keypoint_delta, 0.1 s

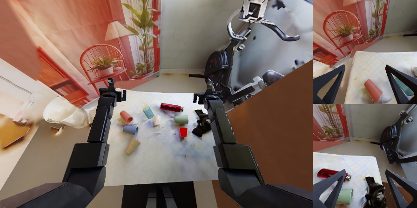R 308 528 383, 10 55 83, 99 -14 -2, 99. L -260 508 392, -10 52 85, 98 18 1, 100. Base. Camera 808, 0 87 50, 100 0 0

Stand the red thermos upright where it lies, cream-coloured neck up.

R500500500 L501500500497500499506501501
